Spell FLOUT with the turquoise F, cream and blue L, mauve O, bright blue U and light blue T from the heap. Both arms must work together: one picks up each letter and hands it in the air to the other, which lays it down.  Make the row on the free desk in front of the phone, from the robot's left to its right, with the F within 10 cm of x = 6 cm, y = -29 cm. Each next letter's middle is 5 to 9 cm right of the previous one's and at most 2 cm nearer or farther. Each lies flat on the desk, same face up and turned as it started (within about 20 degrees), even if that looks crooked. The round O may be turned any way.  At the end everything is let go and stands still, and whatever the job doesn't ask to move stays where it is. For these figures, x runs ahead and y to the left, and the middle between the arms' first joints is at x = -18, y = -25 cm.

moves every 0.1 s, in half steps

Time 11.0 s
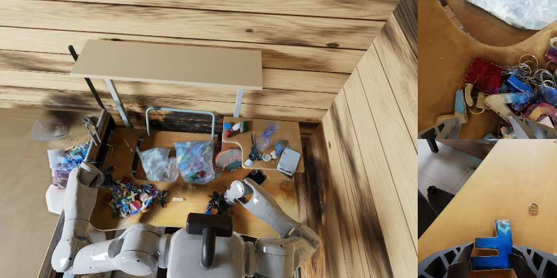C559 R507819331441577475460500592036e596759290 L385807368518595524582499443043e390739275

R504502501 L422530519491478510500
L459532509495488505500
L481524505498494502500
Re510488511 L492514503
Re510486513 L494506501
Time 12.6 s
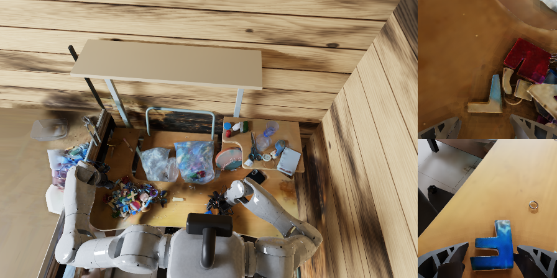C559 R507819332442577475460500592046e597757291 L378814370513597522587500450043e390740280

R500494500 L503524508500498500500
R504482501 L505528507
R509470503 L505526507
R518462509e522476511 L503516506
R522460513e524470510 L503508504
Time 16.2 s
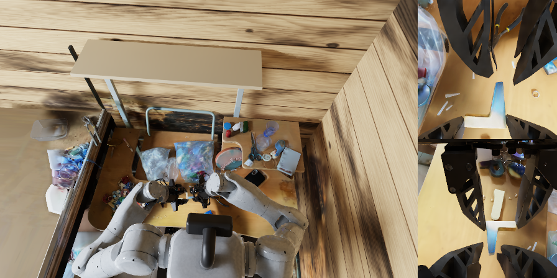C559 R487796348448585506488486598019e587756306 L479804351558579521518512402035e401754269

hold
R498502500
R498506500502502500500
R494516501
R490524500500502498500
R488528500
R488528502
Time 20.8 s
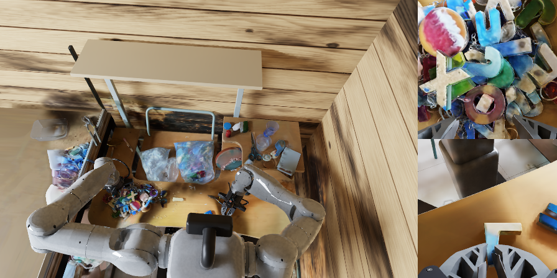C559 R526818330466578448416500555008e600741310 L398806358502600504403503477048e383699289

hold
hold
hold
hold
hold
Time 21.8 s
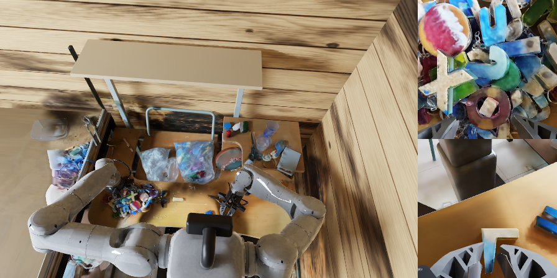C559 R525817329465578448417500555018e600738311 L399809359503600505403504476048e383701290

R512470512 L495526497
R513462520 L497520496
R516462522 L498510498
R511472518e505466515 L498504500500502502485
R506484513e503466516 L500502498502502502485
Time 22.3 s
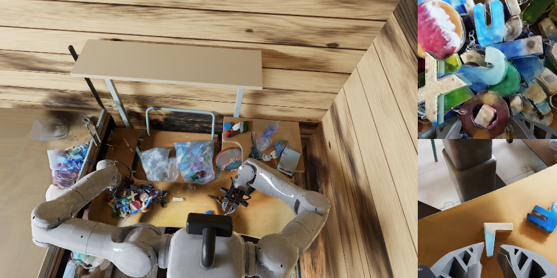C559 R528810333465578448417500555018e602732314 L398812358502600505403503477041e384699293

R507494507 L500500500502500500490e503486508
R503498504 L502500500500500500493e506482513
L500502498498500500493
L500502498498500500493
hold
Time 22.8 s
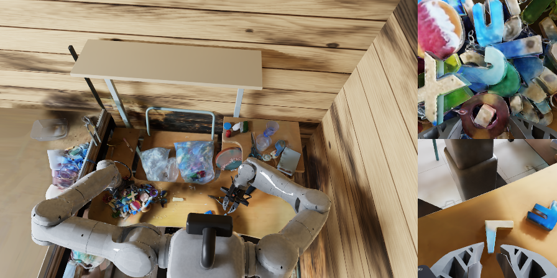C559 R528809334466578448416500555018e602729315 L398812358501600505403503477040e384698294

hold
hold
hold
hold
hold
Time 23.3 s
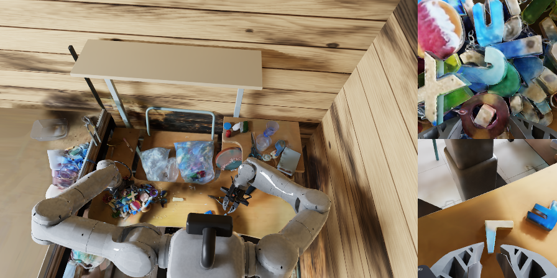C559 R528809334466578448416500555018e602729315 L398812358502600505403503477040e384697294

hold
R500500500500500500533 L500500498504500499490
R498500500500502500533 L500498498506500501490
R488496504500508502521 L500496498514500502490
R481494505500512502500e503482506 L499492496522500500490
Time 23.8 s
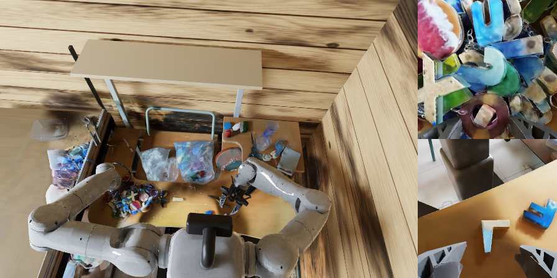C559 R527809334463578449419499558050e602729315 L398812358501599513403504477040e383697290

R471492507502518502500e503482506 L501492496520500499490
R469492511504520499500 L499490492514502502490
R465490510502520502500 L497488496509502503490
R465488508503522504500 L497486496
R463490508503522504500 L497484496
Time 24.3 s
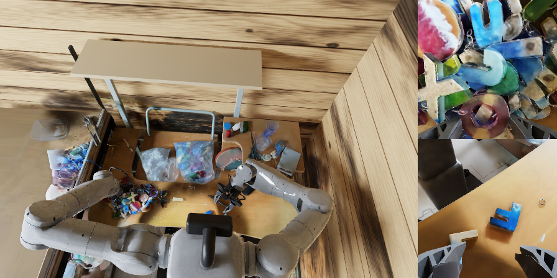C559 R519807337453579460431496573051e603727314 L398810357501598521403506478040e385687290

R464490506501522504500 L497484496
R463490506501522504500 L498478500
R465490508502522502500 L500472502
R463490506502522502500 L501462504
R463490506503522504500 L501456504
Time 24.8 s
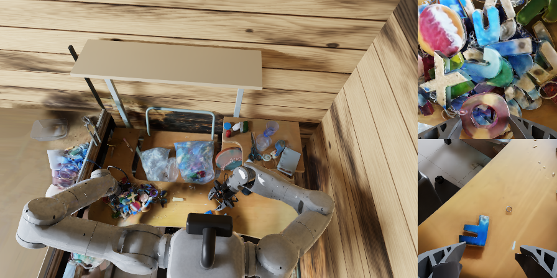C559 R510805340445578472448493585051e604728313 L398803356501598521403506477040e387681289

R463490506501522504500 L509462503498496498490
R464490506501522504500 L520472501497492494490
R463490506503520504500 L559488500492478487490
R463490506503520504500 L589498498487466480490
R463488506503522504500e496526490 L625504496483458470490
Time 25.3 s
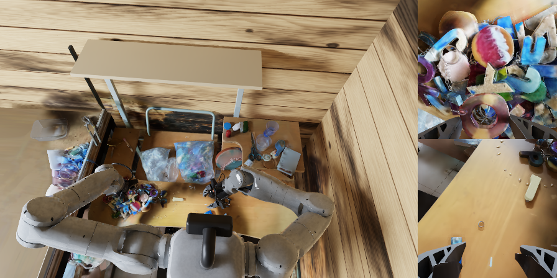C559 R501802344438578486467490594051e604730312 L412800354509599513411514456040e387682290

R460488505501522504500e494528489 L639506495481450469490
R460490503501522504500 L647506494480448467490
R460490505501520504500 L643506495482450466490
R474492500500510502500 L589502498491470479490
R474492500500512502500 L590502495488468478490
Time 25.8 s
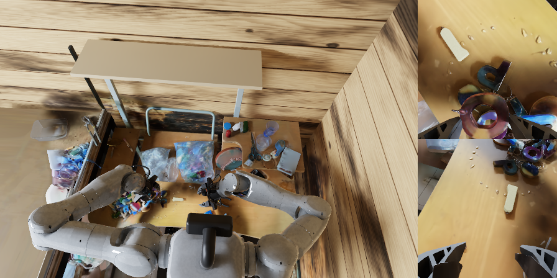C559 R494801346436577498484488598051e603735310 L442802352531595506443524421040e384699292

R466490506503520504500 L620506492481454471490
R460488503503520504500 L639512485477450469490
R460490503501520504500 L637514482475450470490
R466490504501516504500 L617510483482460475490
R471492499501514504500 L597508486484468478490
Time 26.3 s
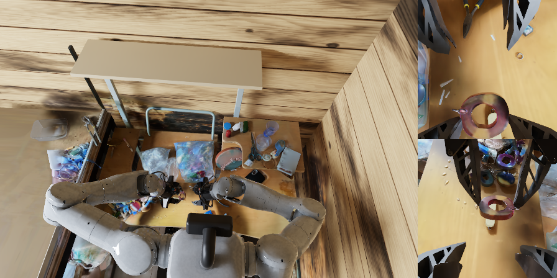C559 R487799348435575511500486599051e600740310 L472803351550586508485518403040e390697308

R482494499500508502500 L559504490490482487490
R487496494 L530502495497492494490
R494498499 L512500500
R496498499 L506498499500500498504
L502498502500502500490
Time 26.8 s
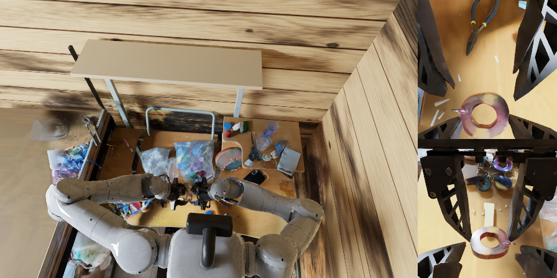C559 R485798348435575513504486599051e598742310 L480805349555583509496513401040e391699312

L503496504500502500493
L501496504502500500493
L501496504502500500493
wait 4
R498502500
R498504500
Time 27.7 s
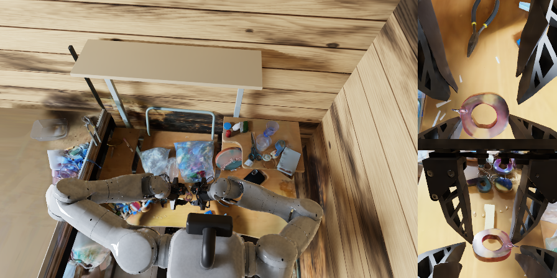C559 R484798348435575513504486599051e598742310 L480804349555583509496514401040e391699312

R494514503500502498500
R490522504
R486526502497502496500
R486528502
R490518502
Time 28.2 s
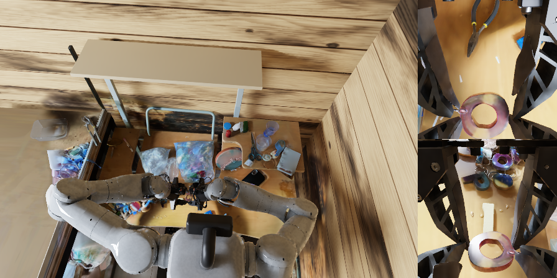C559 R481803349436576513505487599051e595745312 L480804349555583509496514401040e391699312

R496512499500502498500
R498506500502502498483
R500502498500500500483
R500500500500498500490
R500500500500498500493
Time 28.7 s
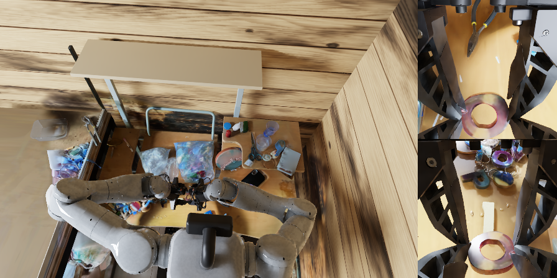C559 R481804349437576514506487599041e594745312 L480804349555583509496514401040e391699312

R500500500500500500493
R500500500500500500493
hold
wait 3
L496494499500500500514
L494488499500500500510
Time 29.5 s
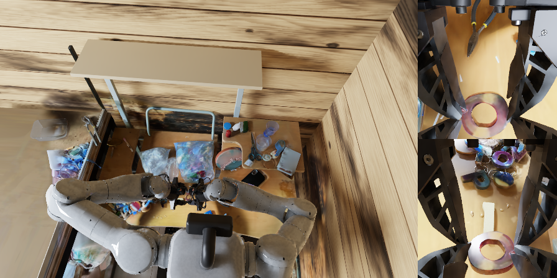C559 R481804349437576513506487599041e594745311 L479803349555583509496514401046e391699310

R502502500 L484476499500500500506
L475466496
R521504492500502502490 L469474497496488503500
R540506485499504504490 L467486495492480503500
R579514473495506507504 L449498488485462507500
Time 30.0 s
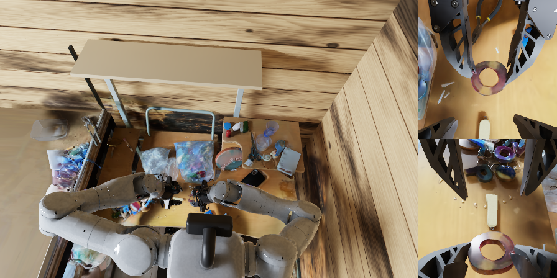C559 R486804347435575514507488599041e599743306 L471799348551585511506509401050e386702297

R606516464494508511500 L431504485479448509500
R631524456492512513490 L424504482479440508481
R636526449492512513490 L420502483481434507482
R641528448492512511504 L420502483483432505489
R641528448492512511500e552430398 L419502487485430505500
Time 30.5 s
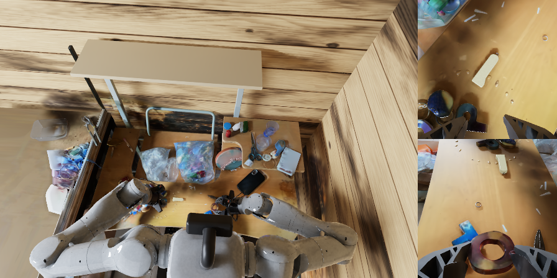C559 R517808336426566516516494599041e619730284 L449801343534592519559495419032e384720269

R632528452491512510490e537436415 L415504486489430506500e524538409
R624528455491510510490 L416504483490430504500e511486433
R588526469493508507504 L409508478491430506500
R562530482496506503500 L405510477493432507500
R524526488498502502490 L409510476496430503500
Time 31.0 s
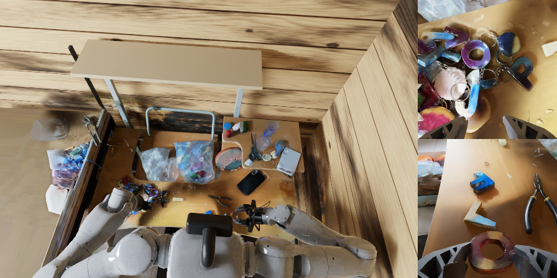C559 R539814329423561518522499598041e623720272 L427802339515595528596494471032e389722250

R513528494 L410508480498430500500
R500518498498500500504 L412506482502430500500e533510444
R500514500 L413506486506430501500e525494453
R500508500500502500490 L424518480504444501500
L441528483504454499500
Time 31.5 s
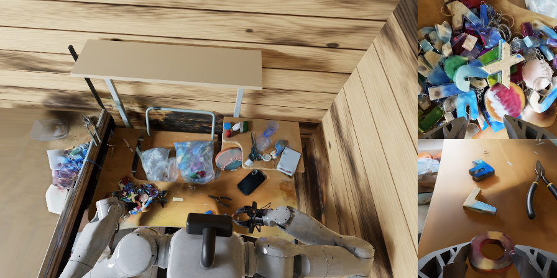C559 R540818329423561518523500597041e623722272 L406805336496594535596494528032e396726237

R500500498500500500504 L468534489502472498500
L487536494502488498500e496494503
R498500498500500500490 L495524497e491488506
L499514492
R500500500500500500504 L500504498
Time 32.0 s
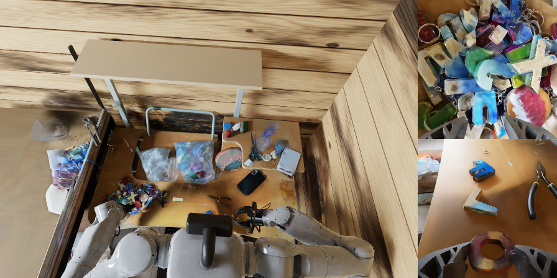C559 R540818328423561518523500597041e623722272 L403810335494593535593492537032e397726237

hold
R500500500500500500490
hold
R500500500500500500514 L502504498
R500500500500500500510 L502506498
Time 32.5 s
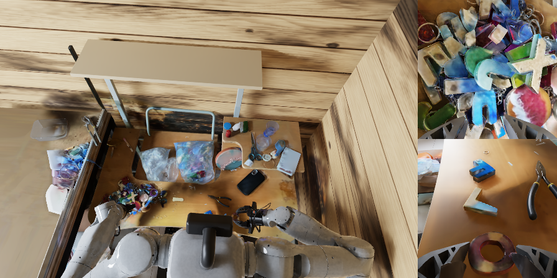C559 R540818328423561518523500597044e623722272 L403811335494593536593492537032e397726237

R500498500500500500506 L502514498500502500500
R502496500 L500522500
R508484499 L500524502
R512472498 L499524506
R522466498 L499516506
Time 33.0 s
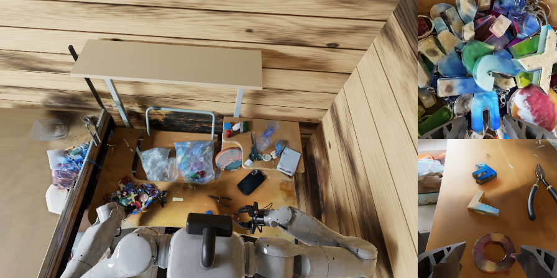C559 R541815327423561517523501597051e624719271 L403816335494593535593492536032e395726239

R530464497 L499510504
R524476500 L500504502500500500485
R514486502 L500502502500500500485
R504492501 L500500502500500500491
R503494504 L500500500500500500493
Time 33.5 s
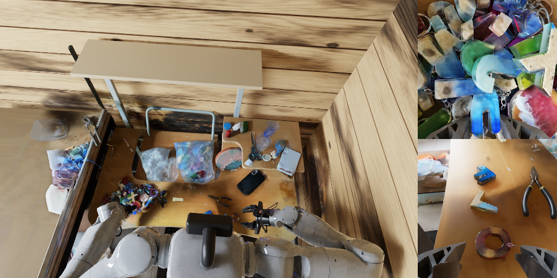C559 R546811326423562518523500597051e625714268 L403817335494593535593492536024e395727240

R499496504 L500500500500500500493
R499496504 L500500500500500500493
R498498502
R498498502
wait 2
R496498503500500500481 L500490498
R493498505500498500481 L501480494
R475494510502494498489 L506454487
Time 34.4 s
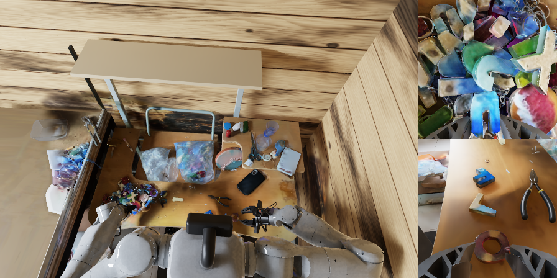C559 R544810327423562517522500598033e624715269 L403814334494593535593492536024e396726238

R460492515503490495500 L509432478
R441486522505484495500 L514440488502506502490
R430484528505482493500 L520460497504512501490
R424480533507482493500 L550482508508530501490
R422480533507482495500 L574496516512544502490
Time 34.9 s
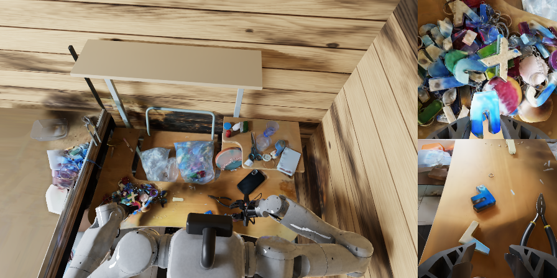C559 R530808333426567509509496600032e622724277 L410803334499591540598492521024e398722234

R422480531507482493500 L602504518512558502490
R424480531507482493500 L615504522514566502490
R422480531507482495500e464558553 L619504523514570502490e469494546
R424482533507482493500e456558556 L619506521514570502490e469506556
R424484531505482493500 L620504525516568501490
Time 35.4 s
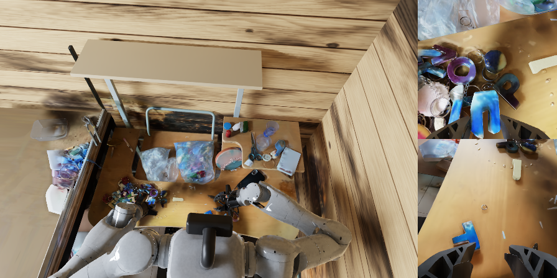C559 R511804340430572501492491599032e614736290 L439804341523585547592496461024e391719246

R424482533505482493500 L618504525516570501490
R426484532507482493500 L615506524515570504490
R426484530507482493500 L613506524515570504490e468480649
R428486530505484493500 L611504522517568503490e486440695
R428486530505484493500e431520564 L604504526517566503490
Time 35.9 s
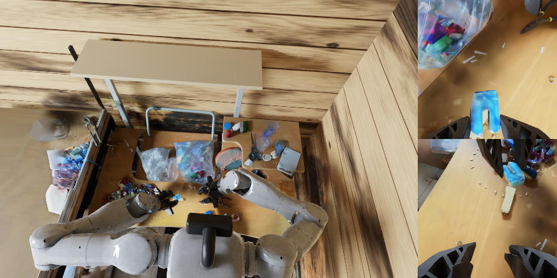C559 R493800348435576494477487596032e600743307 L469804348549579538553508415024e383711282

R443488524505486493500e441514550 L587508514511554504490
R455488520503490495500 L561508512509540505490e555434647
R478496514502496498500 L534504507504522501490e541452590
R490500504 L505504503503510504490
R500504500
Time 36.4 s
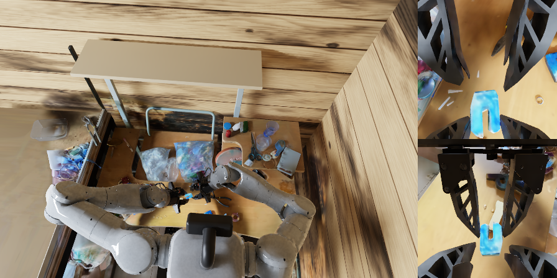C559 R486798351437578492471486595032e592744314 L480805350556578529530513406024e390699309

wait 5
R500504500
R498506500500498498500
R494516499
R488522500500496498500
R488526498500494498500
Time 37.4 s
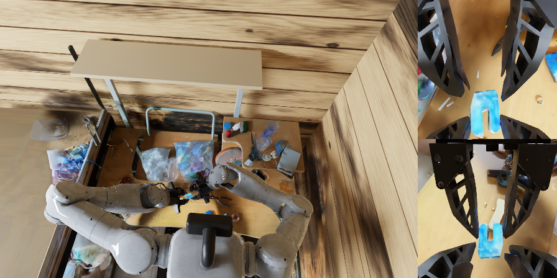C559 R484801351439579491469486594032e590745315 L480805350556578529530514406024e390699309

R488526498500494498500
R492518499
R496510499
R498504498500498500484
R498502498500498500484
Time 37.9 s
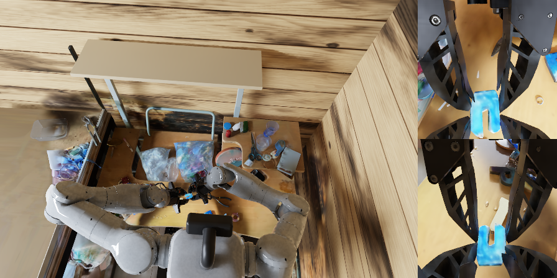C559 R483805351440579490467487593025e588746316 L480805350556578529530514406024e390699309

R500500500500500500490
R500500500500500500493
R500500500500500500493
R500500500500500500493
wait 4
L497494496500500500514
L493488495500500500510
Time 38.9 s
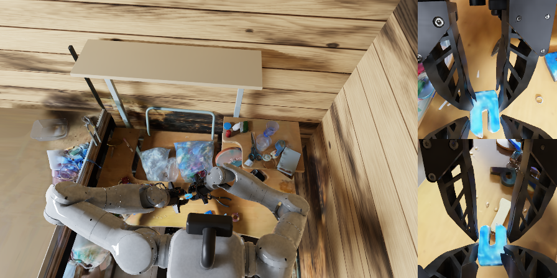C559 R482805351440579489466487593024e588746316 L479804350556578529530514406030e389699307

L483476493500500500506
R502500500 L472468490
R519502495502488500490 L462476500496494501500
R535504490502478498490 L453490510492490501500
R570510484503462493490 L417504524487484504500
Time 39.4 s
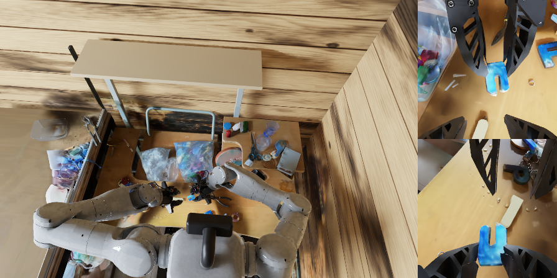C559 R487805348442579482455486588023e589744316 L470800348554580526532509406033e383702292

R593510476507446491490 L388512533479478506500
R613514475508438489490 L359516542473474508488e497620383
R617512473508434489490 L345518544476474512488e493642384
R621514472506434487490 L348520539469472507493e493644408
R619512470506432487490 L325524547463468506500e496614450
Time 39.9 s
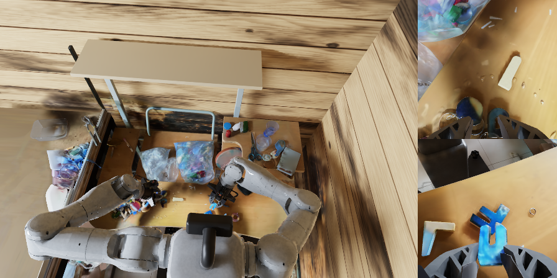C559 R515809340467585459412488546023e596736317 L444804353545587519546496412022e382702284

R617512471508432489490 L322524550461468507500e498578488
R617512471508432489490 L326524549463468506500e503532530
R616512467506432489490 L375518543477476506500e506500546
R614512467506432489490e531454493 L437516527492486503500e508468547
R603510471505440491490e530448495 L483512509e507456541
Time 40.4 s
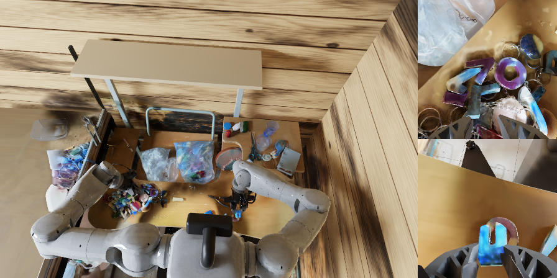C559 R544812332503590456401496485023e602729315 L418809360540591508560481423022e382709286

R591508477505448491490 L489506508e507454539
R558512484503468493490 L493502507e506454536
R530516487501482496490 L493500505e505456532
R511520494500492500490e497484509 L493498505e505458528
R503522493e494482513 L491498506e504462524
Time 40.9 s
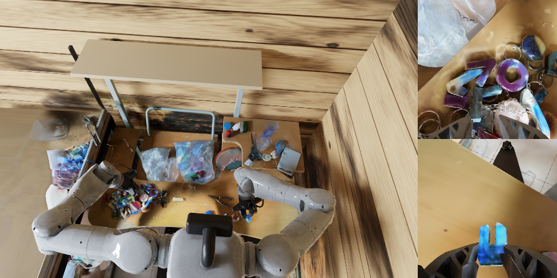C559 R555816329515590459406499465023e605725314 L419810360541591508560480423022e383707289

R507512503 L486496502e503470516
R502508502 L484496501
L492498503
Re495488509
Re495488509
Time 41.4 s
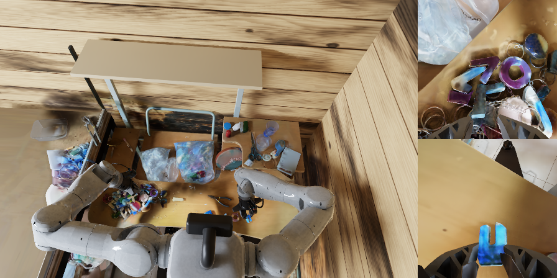C559 R555818328515590459406499465023e604723316 L417809361540591508561481423022e383703291

hold
hold
hold
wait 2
R500500500500500500514 L498500500500504502500
R500500500500500500509 L498500502501510504500
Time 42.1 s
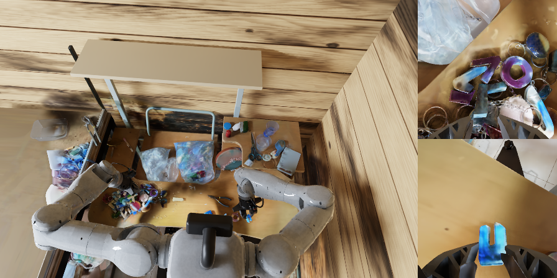C559 R555818329515590459407500464029e604722316 L417809361539592508560481422022e383703292

R500496500500500500506 L499500506501518506500
R500494500e493468517 L499502508502526510500
R498482502e491454522 L501508506501518508500
R504466512 L504514501501510504500
R496458515 L506522499
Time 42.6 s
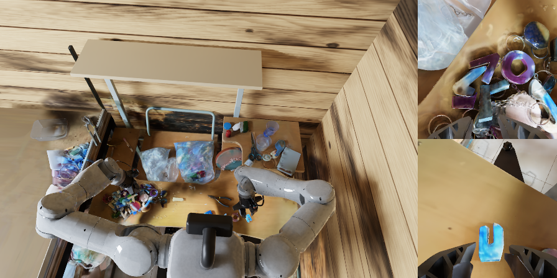C559 R555814330515590459406500465032e603715319 L417811362535593504550485415022e386698300

R495456517 L508528499
R496468513e488456516 L508526497
R498482511e486460516 L506520497
R505492505 L504510499
R502498502
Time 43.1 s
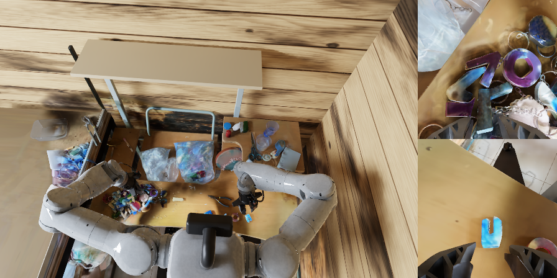C559 R554808332515590459406500465032e601708322 L418816362535594504549485414022e387699303

L502500502500500500486
Re495490505 L502500502500500500486
Re495490505 L500500502500500500493e497506494
Le497506494
hold
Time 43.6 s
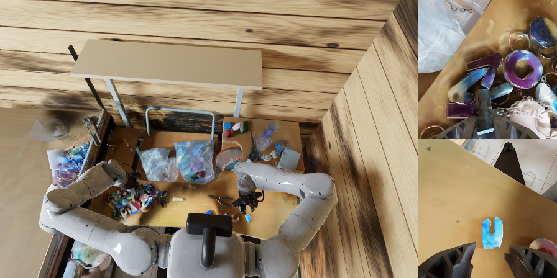C559 R554808332515590459407500464032e601707322 L418816362535594504550485414012e387699303

hold
L500498500500500500504
hold
hold
hold
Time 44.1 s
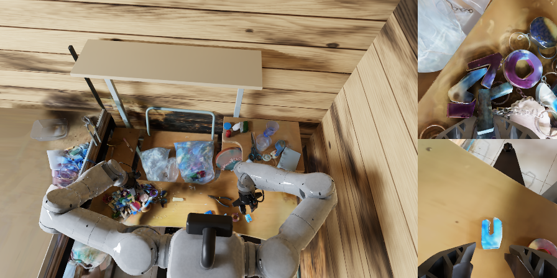C559 R554808332515590459407500464032e601706322 L418816362535594504550485414012e387699303

hold
hold
R496498501502504500486 L500490500
R494498501504508497486 L500478500
R480496503510522496492 L504460501
R469496507516534497500 L508448501504500497500
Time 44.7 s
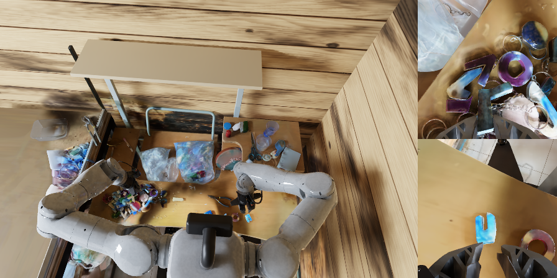C559 R552808332514591462404503473019e600706322 L418812362534594503550485415012e386699299

R455492509520550499500 L538460498509502492500
R447490509524560498500 L565480491514502488500
R443488509522564500500 L604490477519502481500e487560431
R440488508521564505500 L629492473522502476500
R441490510519566507500 L640488467524504476500
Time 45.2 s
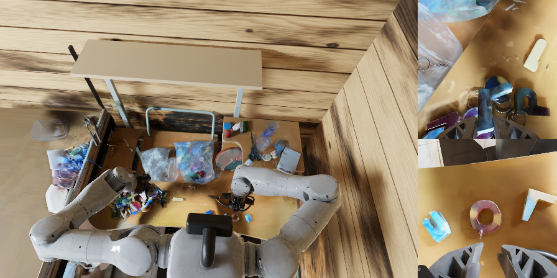C559 R537806336496598481406503533019e603706319 L440806358547586518547493412012e382709285

R440492506515566508500 L644490462524504476500
R442492505512568510500e514536484 L643492460524504474500
R440492506510568514500e513546482 L641494457522506474500
R439492502507566517500 L617498458517506481500
R440492504505566517500 L593502460512504486500
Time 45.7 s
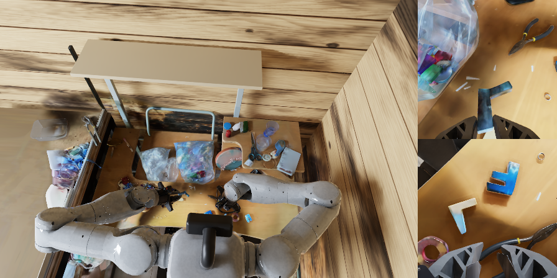C559 R522804339480598500444488582019e605715316 L473803352564569534544503410012e383706291

R440492506504566522500 L556504472505504491500
R442492504502566524500 L527506481
R441494502500564526500 L508502497e500508500
R439494500497564529500e494588463 Le497510492
R441496498493564532500e492564475
